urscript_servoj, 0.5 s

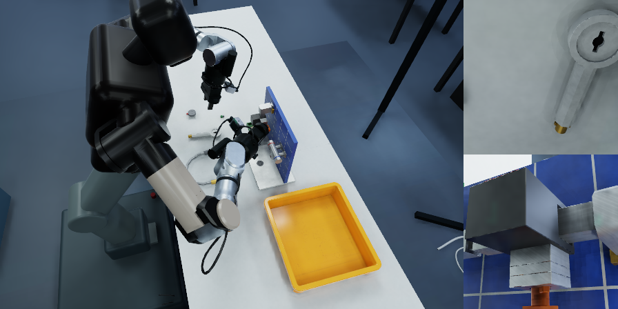R joints -46 -53 60 -114 24 27 -87, 396 -14 208, 67 65 -36, 46 1 89, 24. L joints -47 65 -39 -116 75 95 28, 240 235 157, -24 -1 -97, 7 -100 0, 46. Camera 92 -727 1114, 15 57 -81, 97 -26 0
servoj([-0.7952, -0.9200, 1.0438, -1.9973, 0.4176, 0.4729, -1.5127]) # right
rq_move(145) # right
servoj([-0.8261, 1.1428, -0.6746, -2.0256, 1.3056, 1.6603, 0.4892]) # left
rq_move(40) # left

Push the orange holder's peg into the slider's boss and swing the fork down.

servoj([-0.8089, -0.9074, 1.0543, -1.9933, 0.4094, 0.4855, -1.5198]) # right
rq_move(255) # right
rq_move(38) # left
